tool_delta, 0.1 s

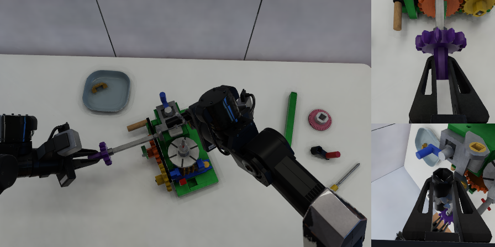R 12 689 297, -45 69 56, 31 72 -62, 21. L -214 756 223, 73 63 27, 35 0 -94, 16. Camera 894, 0 93 38, 100 0 0

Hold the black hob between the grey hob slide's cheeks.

R495502507500499503479 L500500500500500500484
